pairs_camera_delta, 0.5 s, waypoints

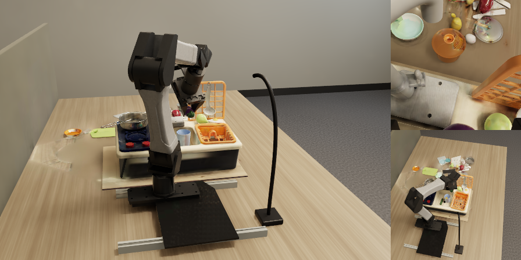R -24 -60 1282, -23 46 86, 90 -24 37, 32. Camera 597, 1 -92 -38

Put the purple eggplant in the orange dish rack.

position x=+35 y=+36 z=-28 rotation rx=-5.6 ry=+40.5 rz=+19.7 grip=-10
